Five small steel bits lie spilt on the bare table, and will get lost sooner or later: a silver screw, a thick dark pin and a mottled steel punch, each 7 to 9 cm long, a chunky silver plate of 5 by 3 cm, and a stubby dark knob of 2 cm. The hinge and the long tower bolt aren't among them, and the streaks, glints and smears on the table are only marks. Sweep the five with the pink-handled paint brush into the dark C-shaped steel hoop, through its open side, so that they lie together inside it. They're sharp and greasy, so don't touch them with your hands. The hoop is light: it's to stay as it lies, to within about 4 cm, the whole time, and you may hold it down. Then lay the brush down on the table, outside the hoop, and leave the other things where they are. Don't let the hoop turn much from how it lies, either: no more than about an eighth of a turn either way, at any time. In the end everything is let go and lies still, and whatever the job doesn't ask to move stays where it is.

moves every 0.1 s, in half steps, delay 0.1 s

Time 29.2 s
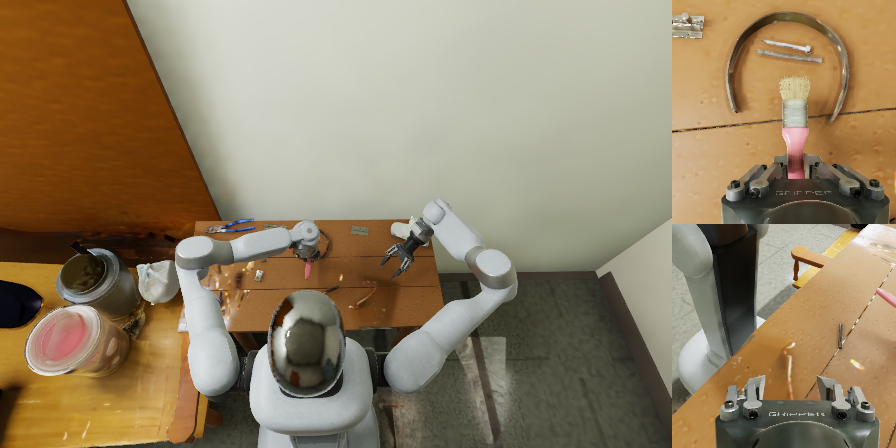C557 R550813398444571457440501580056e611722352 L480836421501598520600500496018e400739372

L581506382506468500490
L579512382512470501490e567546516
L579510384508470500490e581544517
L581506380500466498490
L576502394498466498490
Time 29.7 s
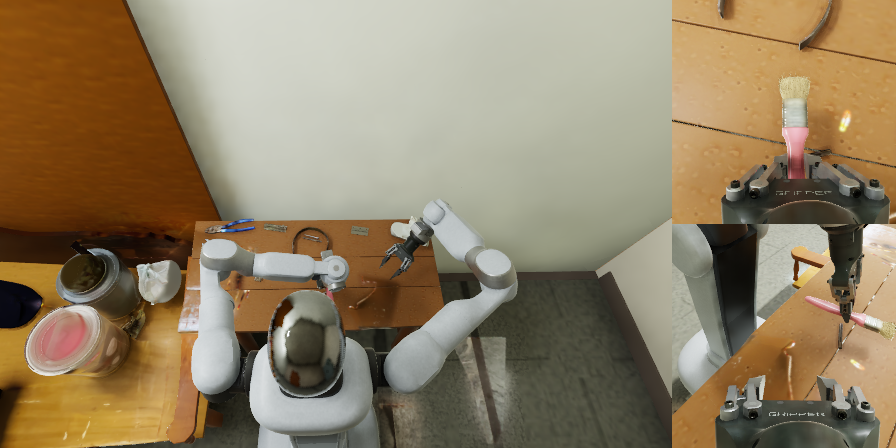C557 R550813398444571457440501580056e611722352 L499837393493596526596500527018e415746376

L572502398496468498490
L553504421490476497490
L537504444486484495490
L520506469490488495490
L513504479496496498490
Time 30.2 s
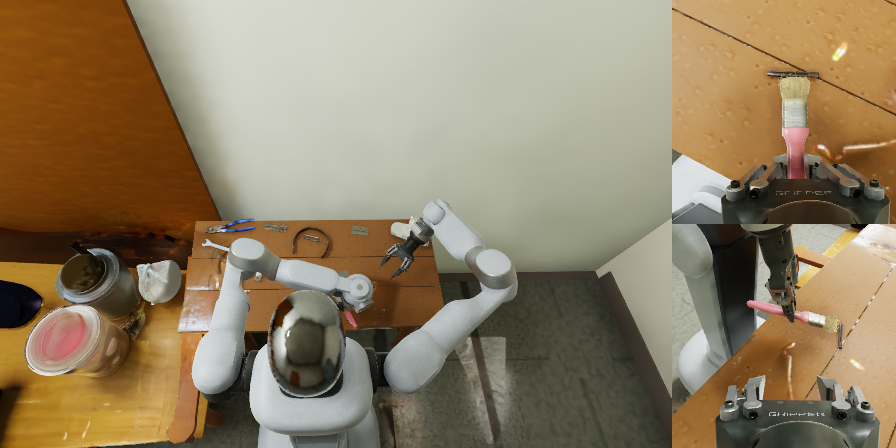C557 R550813398444571457440501580056e611722352 L514837372491598517588500548018e432748378

L505502490
L502500496
hold
hold
L496512504498498498490
L491522510494496496490
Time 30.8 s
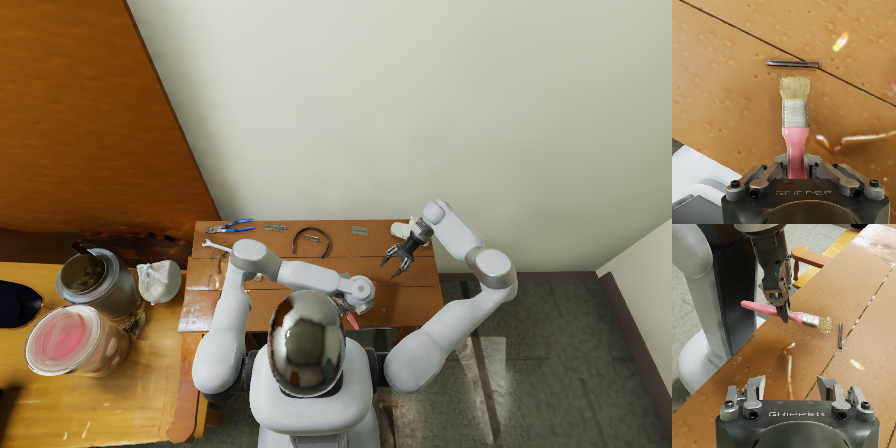C557 R550813398444571457440501580056e611722352 L515838370492598516587499549018e433749378

L487524519494496498490
L487522525e475536489
L493512524498494498490e483534489
L493506520498490500490
L498500528500484500490
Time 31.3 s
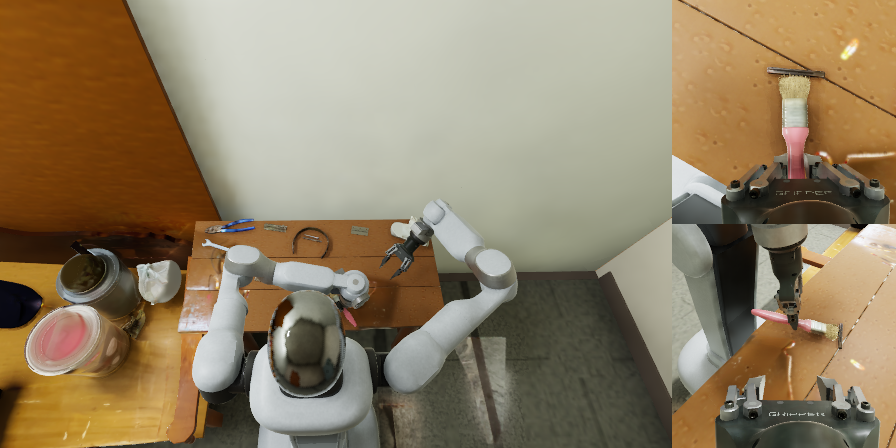C557 R550813398444571457440501580056e611722352 L513842375493599513585499552018e428755376

L498500534500478500490
L496500530500486500490
L495502524500494500490
L486500529
L480498539
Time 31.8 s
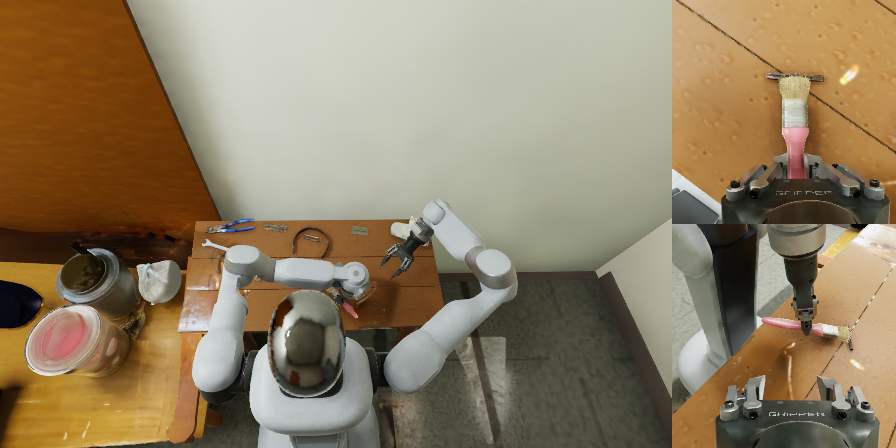C557 R550813398444571457440501580056e611722352 L512842382491599512579499561018e427756376

L467498546
L461498550
L459498550e462508492
L463498544e467510490
L470502528
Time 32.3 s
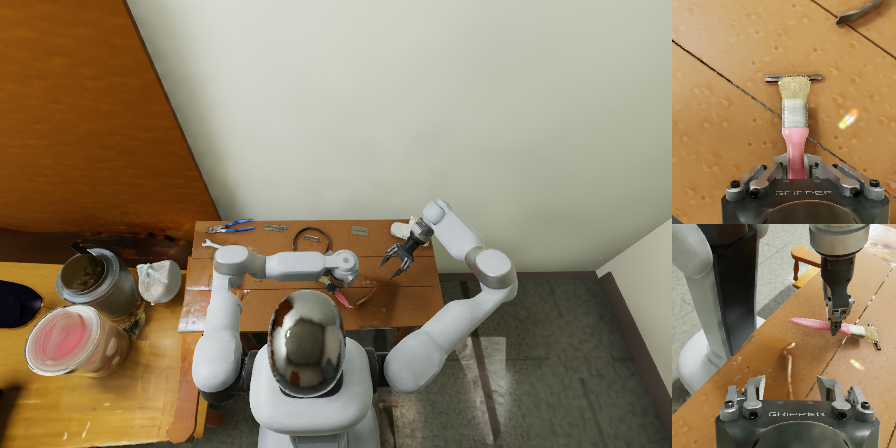C557 R550813398444571457440501580056e611722352 L503842393492599512579499561018e420755375

L479502521
L487500513
L489500509
L494500506
L498498504
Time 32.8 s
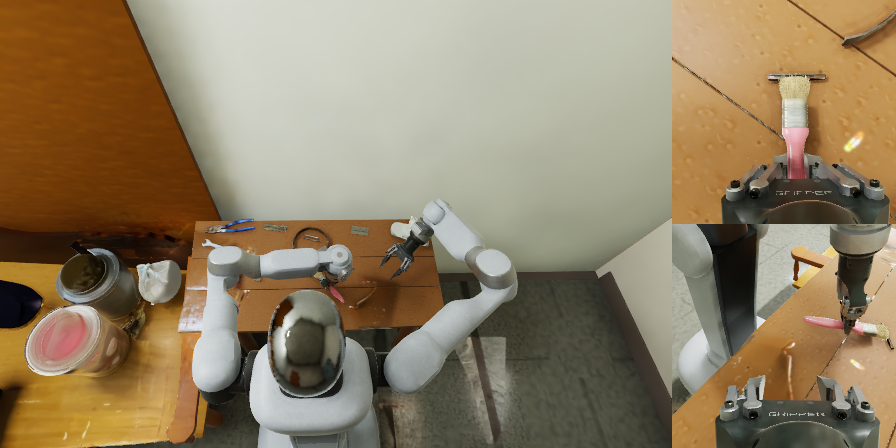C557 R550813398444571457440501580056e611722352 L499843397491599512579500561018e416756374

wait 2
L504500502
L506500500498500498490
L496500508498502498490
L483500517498506500490
L477502519500506500490
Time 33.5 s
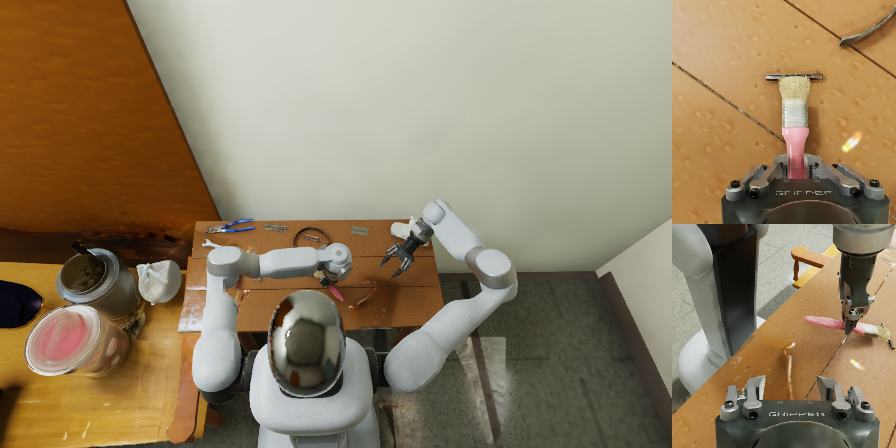C557 R550813398444571457440501580056e611722352 L499842397492599511580500560018e415756374

L481498517502506500490
L475496521500512500490
L468496530500518500490
L456498538500522500490
L454498541500526500490
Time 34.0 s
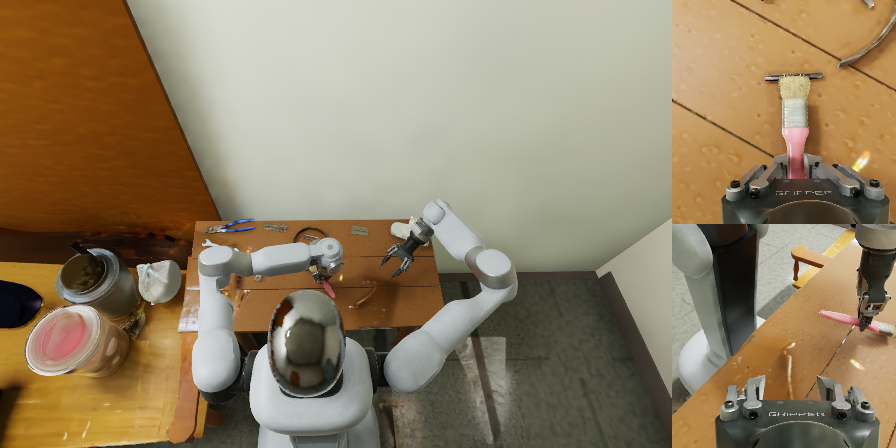C557 R550813398444571457440501580056e611722352 L492842403494599512587500550018e409754373

L449498543502532500490
L448500541502536500490
L448500541500542500490
L450500541500546500490
L449500547504546502490e465488486
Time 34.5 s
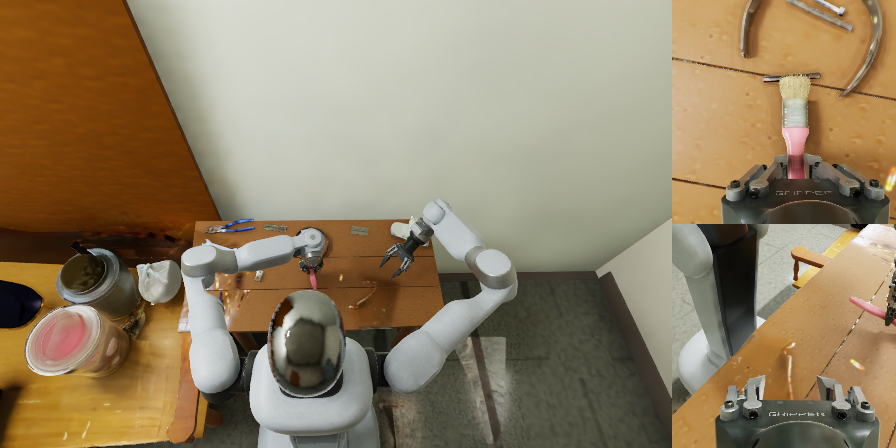C557 R550813398444571457440501580056e611722352 L480842413499599513599499517018e399749370

L451504547506548502490e467488486
L465504548504542500490
L469504550504536500490
L487502549502518500490
L498502542e523472517
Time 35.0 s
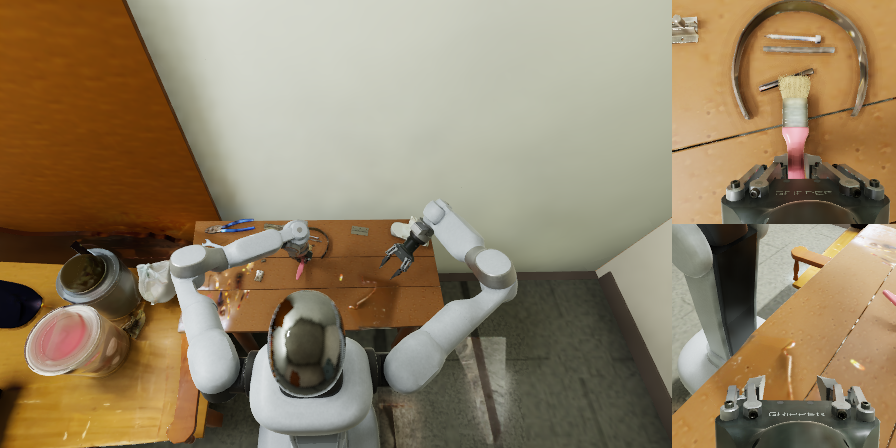C557 R550813398444571457440501580056e611722352 L471843425504599516598499479018e393746368

L512498529500494500490e527468522
L507496520502490500490
L488486493502498500490
L474474470500506502490
L444464461500518502490e439450473
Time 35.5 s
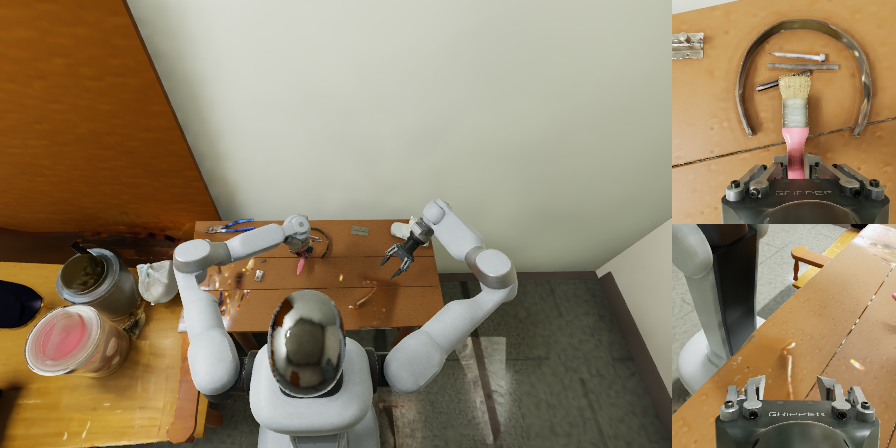C557 R550813398444571457440501580056e611722352 L471841429504598517598499481018e395739370

L428462460500528500490e445370475
L402476466500538500490
L388490470502550504490
L372502467500552506490e502360464
L376502467498552504490e482418459
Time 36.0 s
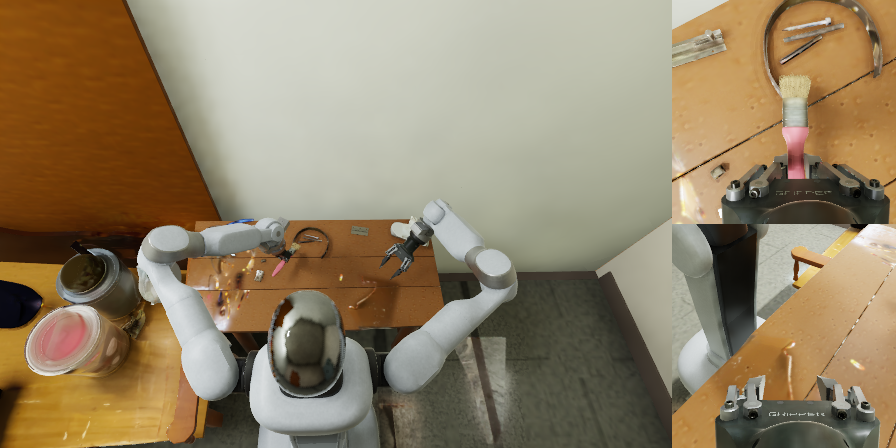C557 R550813398444571457440501580056e611722352 L451835421511598516587499450018e386709363

L387502476498550504490
L395502482498548502490
L402500489500548500490
L400500492500548500490
L404500493500548500490e499476486
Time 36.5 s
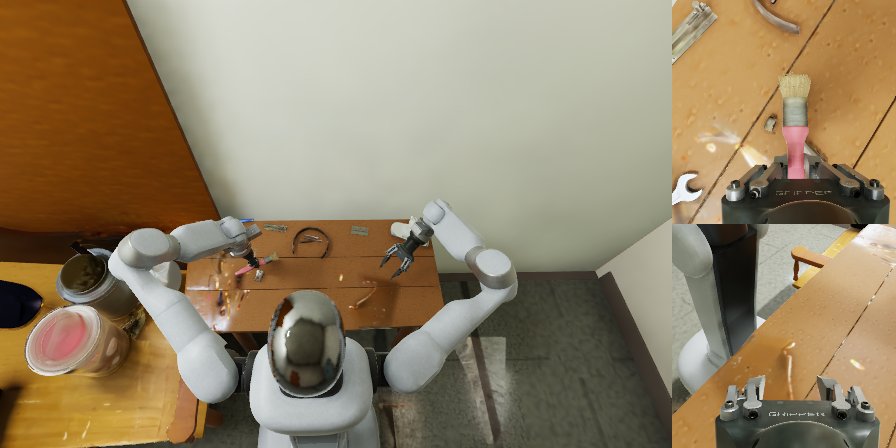C557 R550813398444571457440501580056e611722352 L424835416515599509553500415018e379698354

L404500497500548500490e499482488
L408502497500548502490
L412504499500546502490
L422508496500536500490
L432514492500526500490e477520487
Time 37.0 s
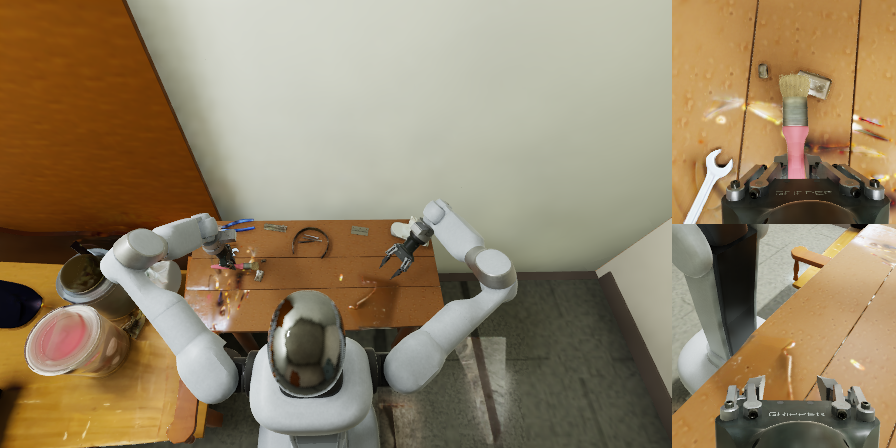C557 R550813398444571457440501580056e611722352 L403836414517598501510499401018e378696351

L453514489500516502490e479518489
L478508495500508500490
L494502500
L496502498
hold
